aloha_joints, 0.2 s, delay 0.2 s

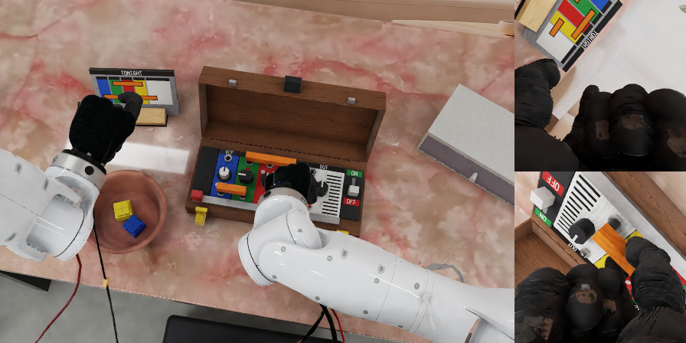R joints -51 -64 9 -104 -85 41 67, 398 -42 79, -1 1 -100, -100 3 1, 17, tips 16 -130 196, 10 -162 195, 8 -122 129, 21 -120 123, 31 -118 111. L joints -18 -57 86 -114 -43 59 81, 469 280 186, 54 -3 -84, 84 -5 55, 39, tips -13 117 191, -13 172 194, -1 122 126, 9 123 120, 18 125 101. Camera 85 -24 957, 38 6 -93, 15 -99 0
[-0.317, -0.998, 1.504, -1.995, -0.747, 1.033, 1.421, 0.41, -0.013, 0.117, 0.191, -0.013, 0.172, 0.194, -0.001, 0.122, 0.126, 0.009, 0.123, 0.120, 0.018, 0.125, 0.101, -0.885, -1.120, 0.150, -1.810, -1.476, 0.711, 1.177, 0.18, 0.016, -0.130, 0.196, 0.010, -0.162, 0.195, 0.008, -0.122, 0.129, 0.021, -0.120, 0.123, 0.031, -0.118, 0.111]

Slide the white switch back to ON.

[-0.317, -0.998, 1.504, -1.995, -0.747, 1.033, 1.421, 0.40, -0.014, 0.116, 0.191, -0.013, 0.173, 0.194, -0.001, 0.122, 0.126, 0.009, 0.123, 0.120, 0.018, 0.125, 0.100, -0.882, -1.109, 0.206, -1.883, -1.512, 0.663, 1.264, 0.25, 0.015, -0.128, 0.197, 0.009, -0.163, 0.196, 0.008, -0.122, 0.129, 0.021, -0.120, 0.123, 0.031, -0.118, 0.111]
